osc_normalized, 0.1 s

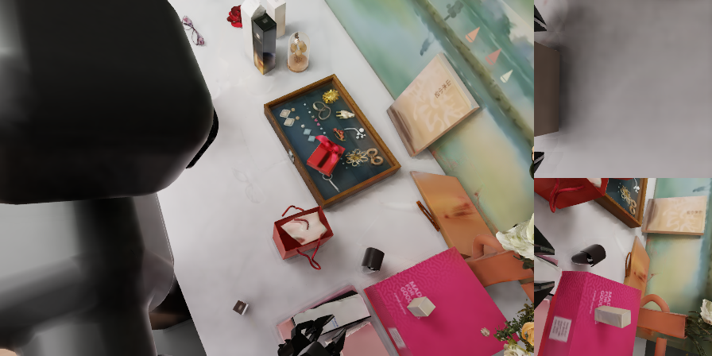R 264 -246 204, 80 29 -53, 34 -94 0, 25. L 116 484 10, -4 26 -97, -99 -15 0, 102. Camera 150 -193 936, 13 36 -93, 94 -34 0

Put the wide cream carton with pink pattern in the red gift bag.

[0.000, 0.000, 0.000, 0.000, 0.000, 0.000, 0.52, 0.000, 0.000, 0.000, 0.000, 0.000, 0.000, -0.19]
